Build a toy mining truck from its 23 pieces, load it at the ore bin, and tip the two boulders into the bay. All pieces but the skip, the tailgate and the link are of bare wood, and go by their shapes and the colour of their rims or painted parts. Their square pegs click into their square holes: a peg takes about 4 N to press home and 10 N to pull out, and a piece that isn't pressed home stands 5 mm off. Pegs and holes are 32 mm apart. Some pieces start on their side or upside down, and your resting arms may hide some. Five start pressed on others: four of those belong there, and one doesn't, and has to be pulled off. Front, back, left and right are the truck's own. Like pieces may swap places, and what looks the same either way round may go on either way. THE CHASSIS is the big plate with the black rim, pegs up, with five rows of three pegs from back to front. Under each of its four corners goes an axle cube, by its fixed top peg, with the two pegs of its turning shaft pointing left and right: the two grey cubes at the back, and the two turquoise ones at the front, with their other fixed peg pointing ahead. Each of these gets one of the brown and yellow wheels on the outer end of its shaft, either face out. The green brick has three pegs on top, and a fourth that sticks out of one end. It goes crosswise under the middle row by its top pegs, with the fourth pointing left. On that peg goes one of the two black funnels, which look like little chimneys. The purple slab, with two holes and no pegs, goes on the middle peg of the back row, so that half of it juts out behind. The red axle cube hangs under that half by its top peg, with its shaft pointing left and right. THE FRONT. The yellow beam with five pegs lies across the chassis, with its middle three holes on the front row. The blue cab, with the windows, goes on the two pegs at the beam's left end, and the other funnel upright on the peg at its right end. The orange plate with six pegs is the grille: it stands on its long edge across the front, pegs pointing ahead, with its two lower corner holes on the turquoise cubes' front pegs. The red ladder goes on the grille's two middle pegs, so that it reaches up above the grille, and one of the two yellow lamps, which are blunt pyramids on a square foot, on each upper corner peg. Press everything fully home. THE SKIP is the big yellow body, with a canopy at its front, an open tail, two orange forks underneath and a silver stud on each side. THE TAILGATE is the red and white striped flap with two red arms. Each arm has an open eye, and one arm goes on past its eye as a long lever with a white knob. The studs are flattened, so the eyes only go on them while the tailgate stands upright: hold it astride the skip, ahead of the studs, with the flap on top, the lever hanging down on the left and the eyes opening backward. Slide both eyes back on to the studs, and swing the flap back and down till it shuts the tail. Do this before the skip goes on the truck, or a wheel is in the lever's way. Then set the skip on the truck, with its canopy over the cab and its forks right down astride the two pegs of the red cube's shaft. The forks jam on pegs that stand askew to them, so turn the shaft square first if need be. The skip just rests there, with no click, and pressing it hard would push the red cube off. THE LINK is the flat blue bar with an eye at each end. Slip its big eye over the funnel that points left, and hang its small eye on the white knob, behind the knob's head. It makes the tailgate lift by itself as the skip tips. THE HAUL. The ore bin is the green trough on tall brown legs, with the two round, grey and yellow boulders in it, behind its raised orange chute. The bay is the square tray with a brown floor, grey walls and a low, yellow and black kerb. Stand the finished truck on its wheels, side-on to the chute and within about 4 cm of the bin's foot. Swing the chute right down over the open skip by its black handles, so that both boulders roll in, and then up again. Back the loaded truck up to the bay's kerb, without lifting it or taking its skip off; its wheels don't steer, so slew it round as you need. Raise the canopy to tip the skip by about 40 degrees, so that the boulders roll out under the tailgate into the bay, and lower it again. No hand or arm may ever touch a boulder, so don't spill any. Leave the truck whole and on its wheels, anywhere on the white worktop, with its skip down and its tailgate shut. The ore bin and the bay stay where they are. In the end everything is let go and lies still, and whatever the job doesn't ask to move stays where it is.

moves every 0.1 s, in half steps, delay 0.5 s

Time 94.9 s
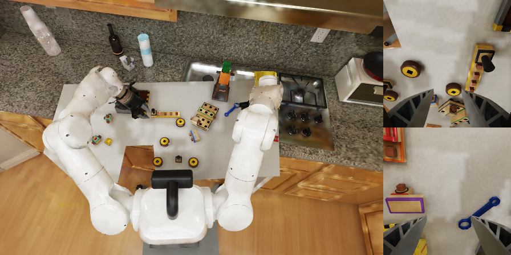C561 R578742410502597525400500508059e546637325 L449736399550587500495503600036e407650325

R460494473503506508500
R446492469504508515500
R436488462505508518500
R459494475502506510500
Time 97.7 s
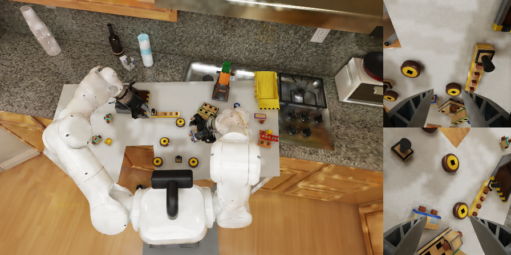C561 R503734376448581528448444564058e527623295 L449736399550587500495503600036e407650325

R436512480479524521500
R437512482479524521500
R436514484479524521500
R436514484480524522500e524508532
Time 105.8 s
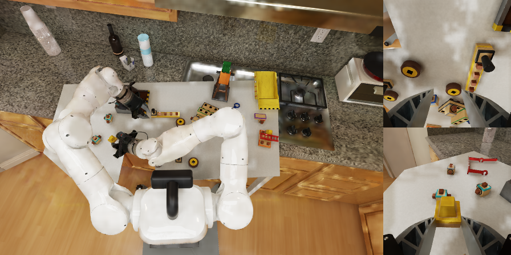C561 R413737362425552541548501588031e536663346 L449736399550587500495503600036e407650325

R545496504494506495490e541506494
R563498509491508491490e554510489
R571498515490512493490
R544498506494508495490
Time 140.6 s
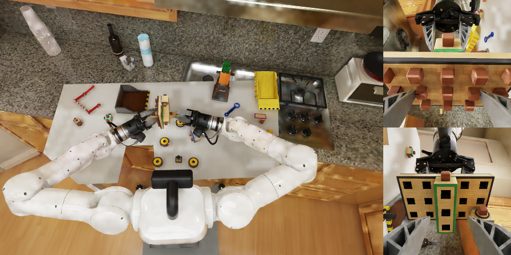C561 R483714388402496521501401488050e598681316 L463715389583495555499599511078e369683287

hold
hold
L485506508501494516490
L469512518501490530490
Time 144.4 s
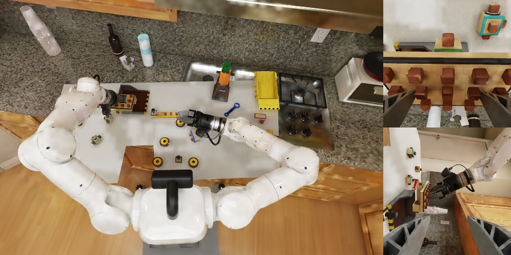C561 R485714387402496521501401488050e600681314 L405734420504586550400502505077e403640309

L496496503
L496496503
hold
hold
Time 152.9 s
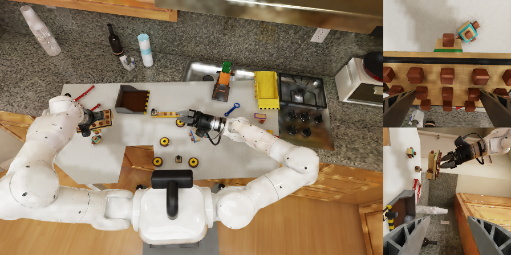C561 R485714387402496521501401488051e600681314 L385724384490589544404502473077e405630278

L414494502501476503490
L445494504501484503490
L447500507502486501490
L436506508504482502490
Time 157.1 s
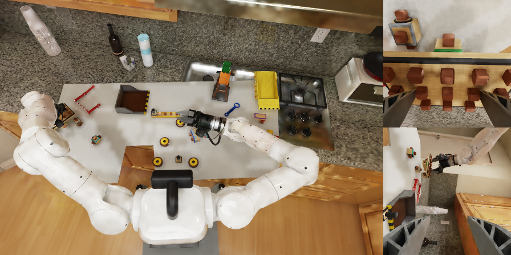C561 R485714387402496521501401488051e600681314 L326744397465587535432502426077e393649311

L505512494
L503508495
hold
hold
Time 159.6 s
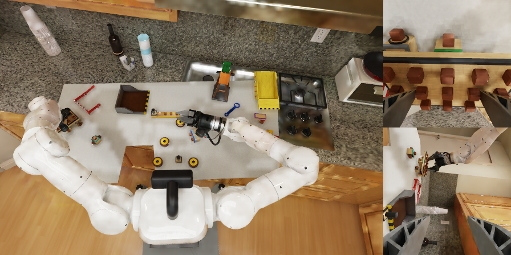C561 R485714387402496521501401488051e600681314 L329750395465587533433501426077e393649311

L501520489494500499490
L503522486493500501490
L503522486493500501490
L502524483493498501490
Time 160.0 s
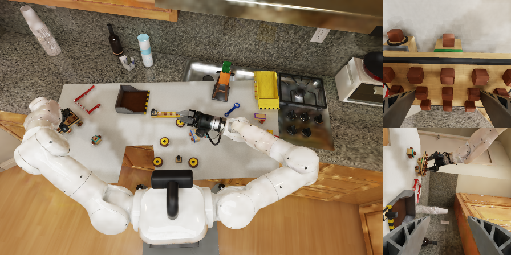C561 R485714387402496521501401488051e600681314 L329751395464587534433501426077e393650311

L502524483494498499490
L502522483494500499490
L501512489496500498490
L501504494501500498490
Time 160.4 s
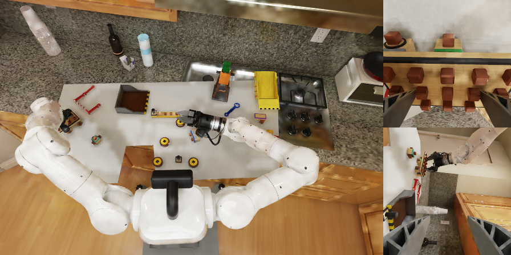C561 R485714387402496521501401488051e600681314 L329753395464587533433500426078e393650312

L502504496
L502504496
L502504496
L500504496
L500506496
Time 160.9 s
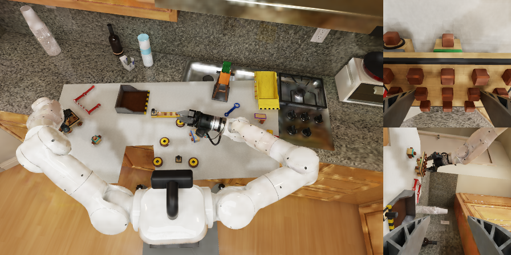C561 R485714387402496521501401488051e600681314 L329753395463587533433499426078e393651313

L500506496
L500504496
L500504496
L502504496
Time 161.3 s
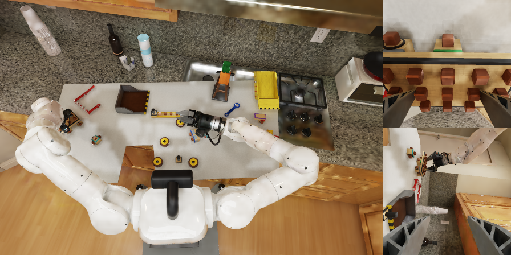C561 R485714387402496521501401488051e600681314 L329753395463587533433500426078e393650312

L502504496
L501504498
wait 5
L506458496499504497490
L512414495499510497490
L528408498498522499490
L547426501497534501490
L563458489495538497490
L566468488496538498490
L568474489498538499490
L569478487496538498490
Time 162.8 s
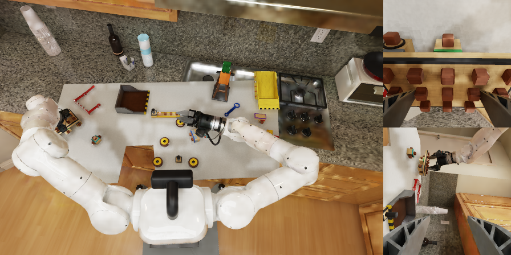C561 R485714387402496521501401488051e600681314 L330748392467589531431500428078e394648310

L570482485499538497490
L569482487501538498490
L571484488501538498490e508484466
L571486488501538498490e511484472
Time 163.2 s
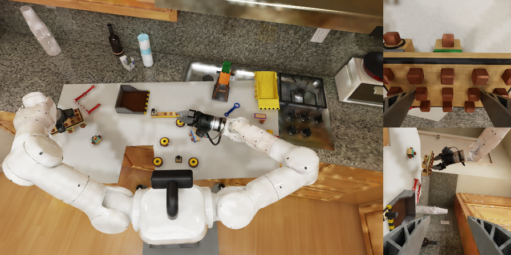C561 R485714387402496521501401488051e600681314 L342739391477591535415498448078e395642301

L568488484503538499490
L568488484504538500490
L570490485505538498490
L571492486505540498490
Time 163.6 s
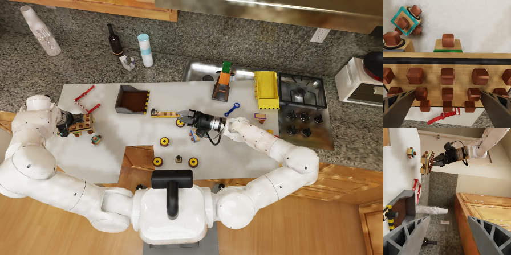C561 R485714387402496521501401488051e600681314 L358738386490592537403499477078e394639292

L570496485507540499490
L567498486509538500490
L563504486509534500490
L553506488507530499490e504496488
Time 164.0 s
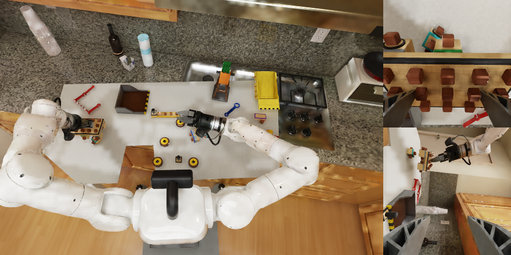C561 R485714387402496521501401488051e600681314 L372737382502592539400501504078e395637286

L542504492507524499490e505496494
L525508494506518501490
L518512495504514500490
L513512500504510500490
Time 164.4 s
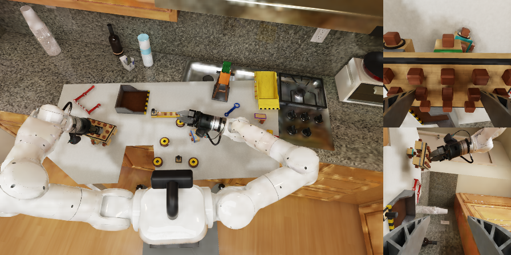C561 R485714387402496521501401488051e600681314 L387738379514591540405501531078e394638281

L509508500504508502490
L507506499504508502490
L506506501504508502490
L506506501504506502490
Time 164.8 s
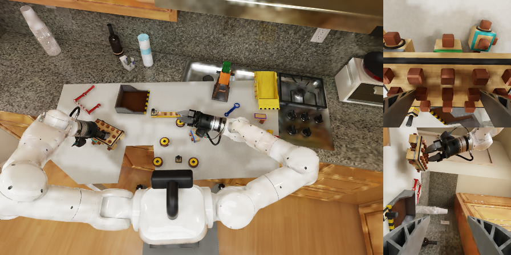C561 R485714387402496521501401488051e600681314 L395741377522589540411501546078e394638280

L506506501504506502490
L506504501502506501490
hold
L497494505
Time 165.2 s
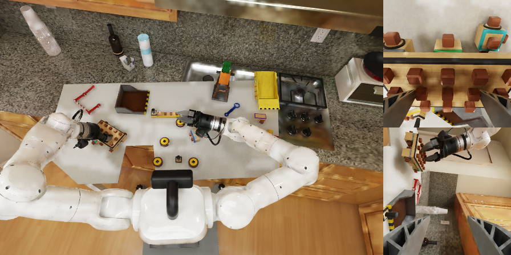C561 R485714387402496521501401488051e600681314 L397744376524588541414500551078e392639280

L496492507
L496492507
L498494504
L496496503
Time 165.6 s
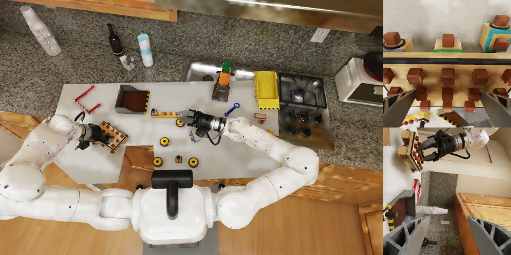C561 R485714387402496521501401488051e600681314 L399746375526588540416500554078e392640280

hold
hold
hold
hold
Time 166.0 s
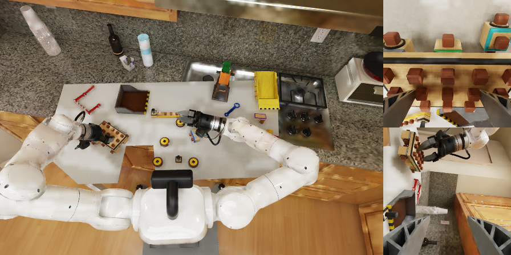C561 R485714387402496521501401488051e600681314 L399746376526588540416499554078e392640280

L497506496
L495510493
L492514489
L494514490
L493512492
L494512490
L496510494
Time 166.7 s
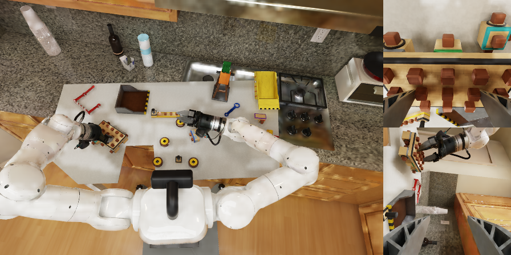C561 R485714387402496521501401488051e600681314 L398746376525588541416499555078e391640280

L500506496
L501504498
L501504498
L501504498
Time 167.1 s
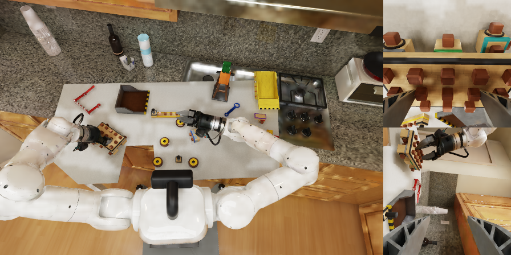C561 R485714387402496521501401488051e600681314 L396748374525588541416499555077e391640280

L501504498
hold
hold
hold
L503502499
L504504497
L504502497
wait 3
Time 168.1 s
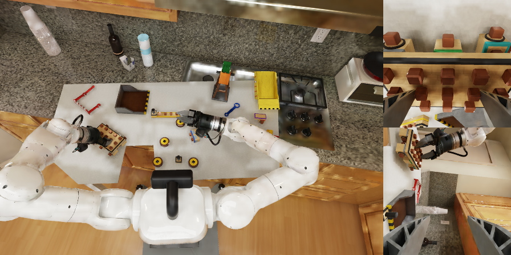C561 R485714387402496521501401488051e600681314 L396749373525588541416499555077e390641279

L499500502
L497502501501498498490
hold
L500502500
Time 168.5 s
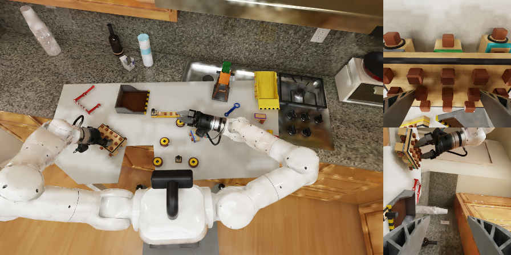C561 R485714387402496521501401488051e600681314 L396749373525588540416499555077e390641279

hold
L503500499
L502500501
L502502501
hold
L500502500
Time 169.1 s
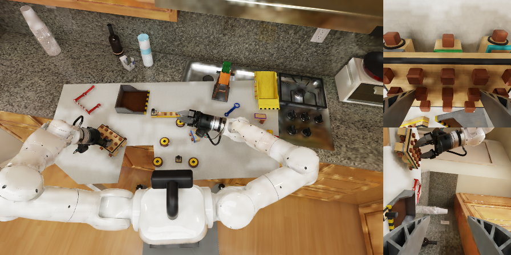C561 R485714387402496521501401488051e600681314 L396750373525588541416499554077e390641279

hold
L499502497
L502502496
L504502497
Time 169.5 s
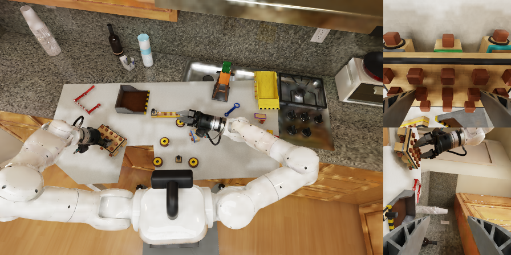C561 R485714387402496521501401488051e600681314 L396750373526588541416499554077e390641279

L501506503
L497512505
L500516500498500499490
L500514496496500498490
L501514494495500497490
L502514492495500497490
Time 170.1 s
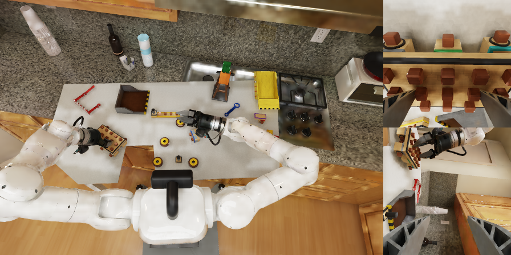C561 R485714387402496521501401488051e600681314 L396750373526587541416499554077e390641279

L502514492
L503516490495500497490
L503516490495500497490
L501514489
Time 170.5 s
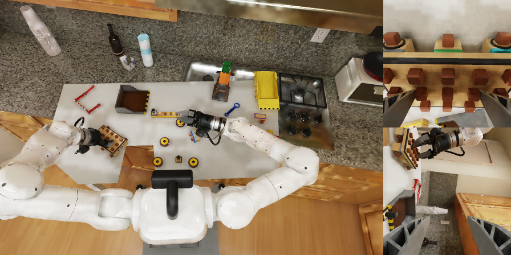C561 R485714387402496521501401488051e600681314 L396753373526588540416501554078e389642281

L501510494498500499490
L499504497501500503490
L499504497
L499502497
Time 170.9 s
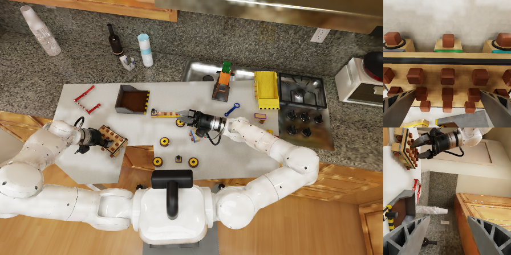C561 R485714387402496521501401488051e600681314 L396753373527588540416502554078e388643281

L499502497
L497502496
L497504496
L499502497
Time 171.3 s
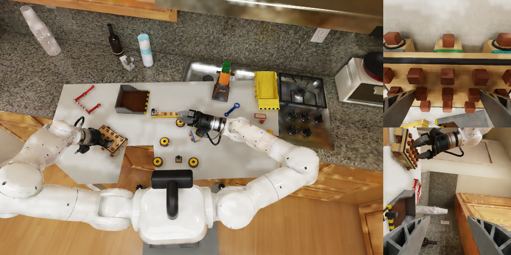C561 R485714387402496521501401488051e600681314 L396753374527588540416501554078e388643281

L499502497
L499502497
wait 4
R519506498486500493536 L499472497
R537512498474500485536 L499442497
R531506500481502488523 L501442507
R535508497481502488505 L500436513506500501490
R547516494472502484500 L502426510
R540508500481502488500 L498434513506500501490e531476486
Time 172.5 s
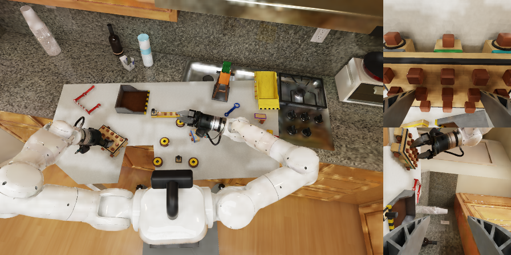C561 R486715387402498521500400490057e600681313 L396753373527588539416501554078e389642281

R547510501480504486500 L498466513e520486496
R561520499469506480500 L501490507
R569514500469508480500 L502496505
R570518499469508480500e510512471 L504494506
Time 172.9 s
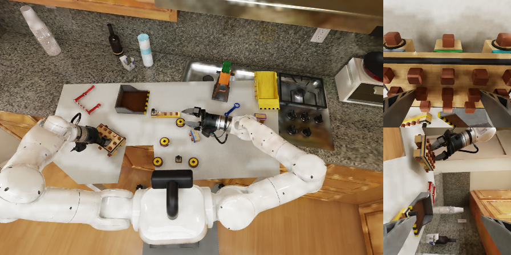C561 R494718386403511521490401508086e603681307 L396743371527589538416502554078e393638278

R542510501483506489500e506514483 L504494506
R544508502484508488500 L503494508
R559518498473510482500 L502494505
R543506503483508489500 L501496503
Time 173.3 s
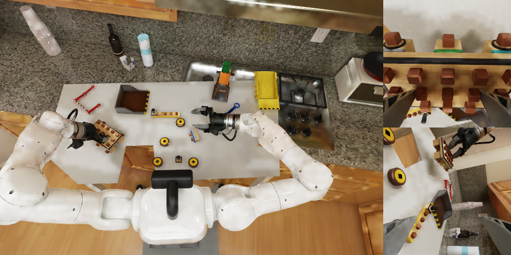C561 R504722386406527520479406527086e605681300 L396737372526588539416501554078e396636277

R546510502484508488500
R562520497476512481500
R545510504484510488500
R544510502484510488500
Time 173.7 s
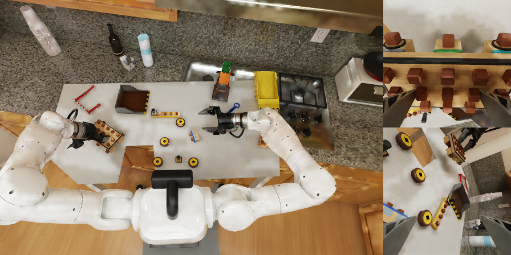C561 R515725385411541519470415544086e606682296 L396737372526588539416501554078e396636277

R559520498475514483500e501508498
R544510502484512488500e501510498
R545512500484512488500
R560518496478516482500
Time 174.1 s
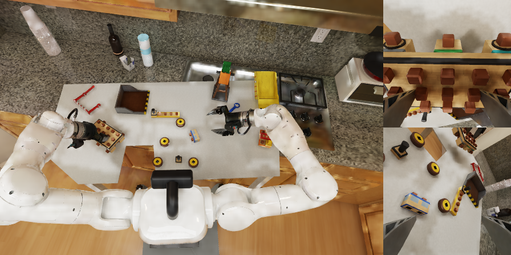C561 R525728385417553518465426558086e606682295 L396737373526588540416501554078e396636277

R544510502486512488500
R544510502487512487500
R560518496478518480500
R545510500487514487500
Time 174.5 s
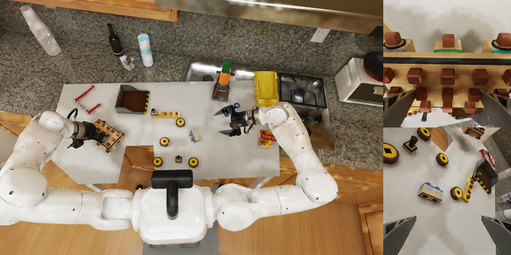C561 R535731384424563516464438570086e606682295 L396737373526588540416501554078e396636277

R545512500487514487500
R562518497480520481500
R545512500487514487500
R545512500487514485500
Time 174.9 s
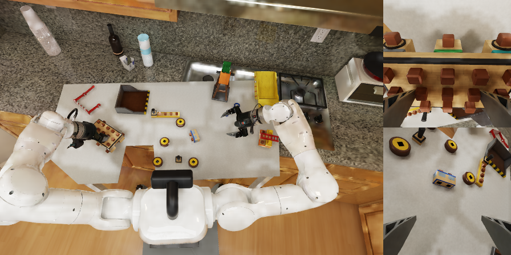C561 R545734384433573514465452581086e606681295 L396737373526588540416501554078e396636277

R562518497483520480500
R545512500489516486500
R545512500489516486500
R562518497484522479500
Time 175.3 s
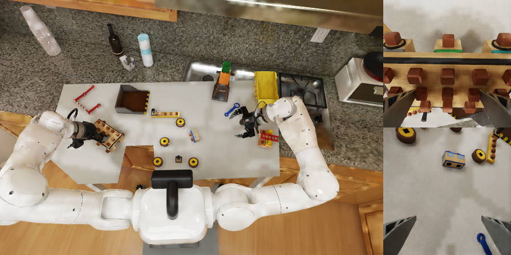C561 R556737383443581513471466589086e606678296 L396737373526588540416501554078e396636277

R546512498489516486500
R546512498491516487500
R562516497486524480500
R543512499490516484500
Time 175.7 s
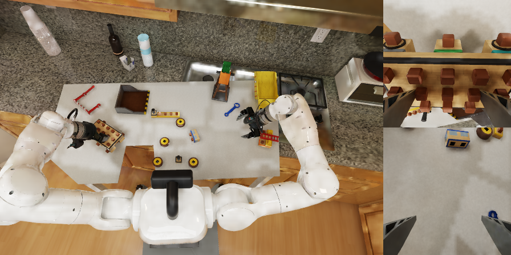C561 R565740383454588511478477595086e605676297 L396737373526588540416501554078e396636277

R541512498492516485500
R556520494490524479500
R542514496492518485500
R535510497495514488500e488470507
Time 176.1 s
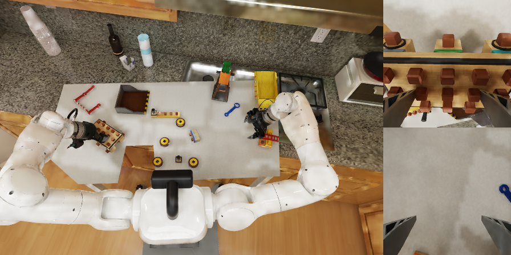C561 R576743383466594508489488599086e604674299 L396737373526588540416501554078e396636277

R539510497494516486500e484466510
R541510498494518486500
R527508500496512489500
R523508498496510489500
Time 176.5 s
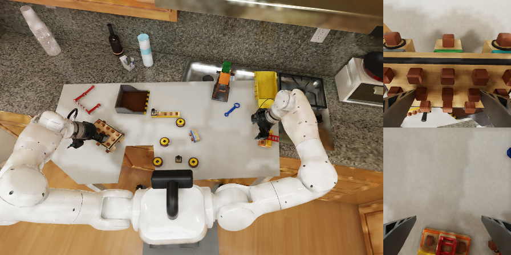C561 R585746382479598505502495600086e602670301 L396737373526588540416501554078e396636277

R521508497498510490500e488476507
R517508497497510492500e485474508
R515504496497508492500
R513504500497508492500
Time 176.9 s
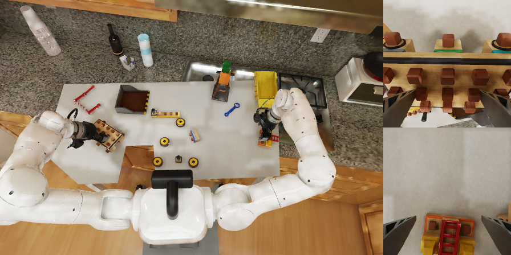C561 R592748382489599503512498599086e600666302 L396737373526588540416501554078e396636277

R516506499496508494500
R516506499498508495500
R510504498500504496500e489484504
Re490484502
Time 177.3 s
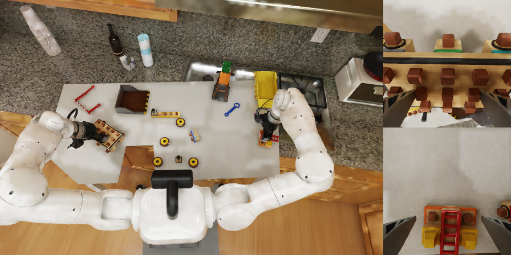C561 R596749382495600502519499598086e598662304 L396737373526588540416501554078e396636277

hold
hold
hold
hold
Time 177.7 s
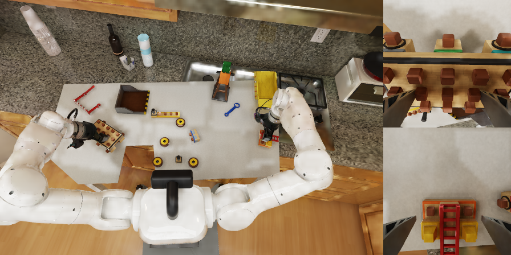C561 R599750382499600501524499597086e597661305 L396737373526588540416501554078e396636277

hold
R506506501
R513514502499498502500
R511528501
R504534500
R501526498
R499520497
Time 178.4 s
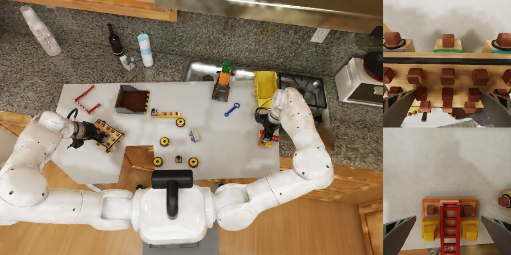C561 R599750381500600501523499597086e596660305 L396737373526588540416501554078e396636277

R498520499e494494508
R499520497e492492507
R502518496
R502518496
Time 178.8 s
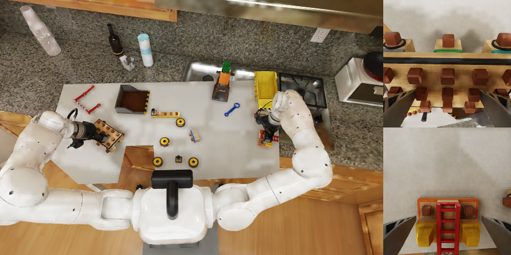C561 R601755382500600501523499597086e596661306 L396737373526588540416501554078e396636277

R501516498
R499514497
R499508497
R501504498
